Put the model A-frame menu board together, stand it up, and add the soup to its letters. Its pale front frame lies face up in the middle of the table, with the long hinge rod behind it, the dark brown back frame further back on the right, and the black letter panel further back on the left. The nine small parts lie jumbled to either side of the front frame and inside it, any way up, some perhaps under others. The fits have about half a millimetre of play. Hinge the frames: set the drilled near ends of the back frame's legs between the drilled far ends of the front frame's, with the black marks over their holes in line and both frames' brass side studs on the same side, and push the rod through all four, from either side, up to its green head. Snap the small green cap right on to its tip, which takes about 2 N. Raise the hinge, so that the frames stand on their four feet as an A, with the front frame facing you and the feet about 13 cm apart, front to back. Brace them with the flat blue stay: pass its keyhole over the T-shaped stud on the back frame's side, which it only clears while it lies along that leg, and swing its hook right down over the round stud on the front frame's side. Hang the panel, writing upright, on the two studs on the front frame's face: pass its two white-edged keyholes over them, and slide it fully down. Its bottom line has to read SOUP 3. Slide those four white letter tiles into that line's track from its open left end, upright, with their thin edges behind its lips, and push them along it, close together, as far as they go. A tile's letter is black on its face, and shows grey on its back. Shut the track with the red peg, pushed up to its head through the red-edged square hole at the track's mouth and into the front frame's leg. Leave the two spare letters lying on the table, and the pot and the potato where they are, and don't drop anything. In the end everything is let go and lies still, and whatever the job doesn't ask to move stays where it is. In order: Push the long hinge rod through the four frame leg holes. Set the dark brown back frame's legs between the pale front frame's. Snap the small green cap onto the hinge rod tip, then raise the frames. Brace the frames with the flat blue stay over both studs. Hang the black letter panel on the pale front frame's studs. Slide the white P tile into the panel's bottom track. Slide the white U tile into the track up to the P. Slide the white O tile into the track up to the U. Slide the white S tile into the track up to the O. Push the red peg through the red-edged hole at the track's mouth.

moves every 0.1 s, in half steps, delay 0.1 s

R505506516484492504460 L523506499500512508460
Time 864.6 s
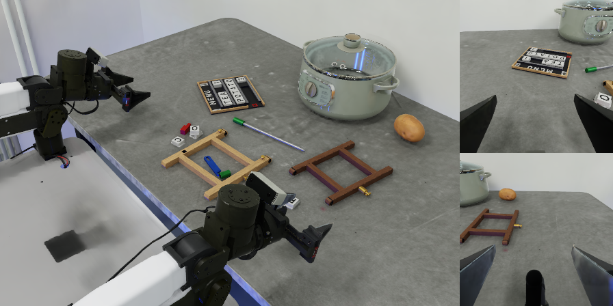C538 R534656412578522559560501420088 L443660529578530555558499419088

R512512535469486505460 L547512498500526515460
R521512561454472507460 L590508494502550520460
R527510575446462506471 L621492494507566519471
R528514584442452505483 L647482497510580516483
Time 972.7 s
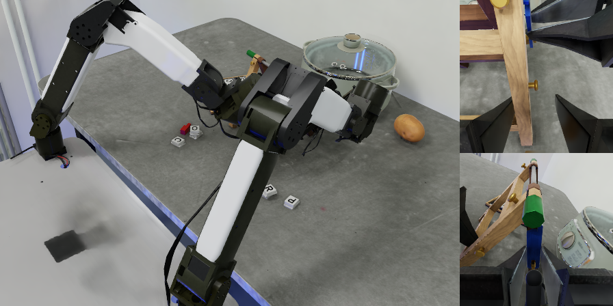C538 R542655499458528586578463550015 L530667490567561543553500415044

L465474485
L459470483500500500460
L458478493500498500460
R497502497508500488490 L453502517500498500468
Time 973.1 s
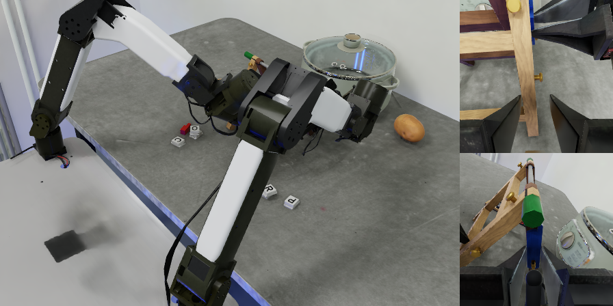C538 R542654499458528586578463550015 L525664489567561543553501415022

R495504496516498476490 L448516532498498499488
R495502496523496467490 L446524546
R497500497523498465490 L447524549
R499498497517500474490 L467512534
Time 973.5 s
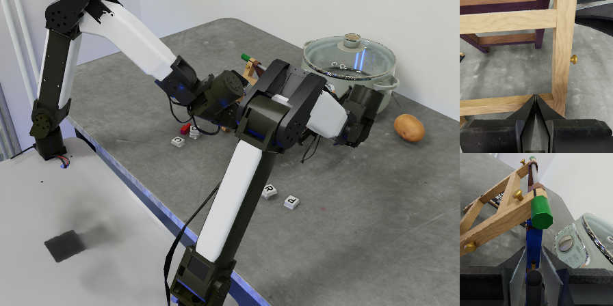C538 R541656499459526588573452548015 L516667493566562543554501416000

R499498497517500474490 L475510528
R499498496518502468490 L473512527
R497500495522500463490 L486514531
R499498496524502463490 L506512527
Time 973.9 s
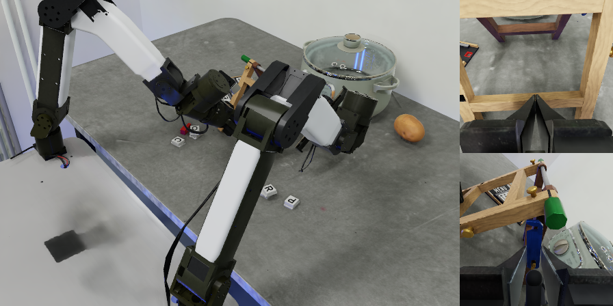C538 R540657498463522590562434542015 L509671500566562543554500416000

R499500496524500463490 L513510519
R499500496524500463490 L510514514
R499502497524500463490 L505512506
R497504497524500463490 L501510504
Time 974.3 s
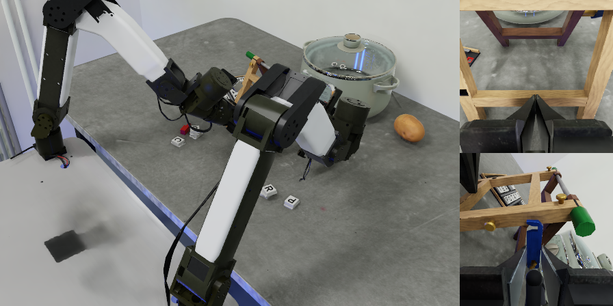C538 R540657497467517593546417531015 L511671503568560543554499416000

R497504497524500463490 L499508502
R499506497524500463490 L497508501
R501502498516502476490 L496508501
R502498501508502488490 L496508501
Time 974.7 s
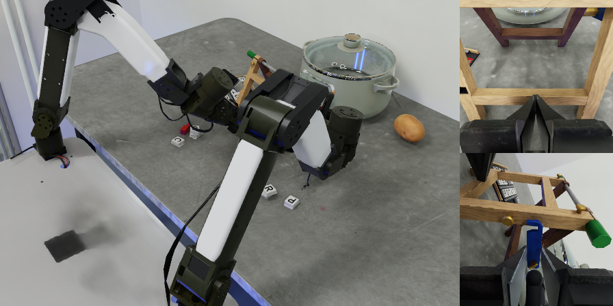C538 R539658497470511595529407520015 L512672504568560543554499416000

R504498501504502495490 L499508502
L501508503
R504498501 L503506503
R504498501 L503504505500500500500
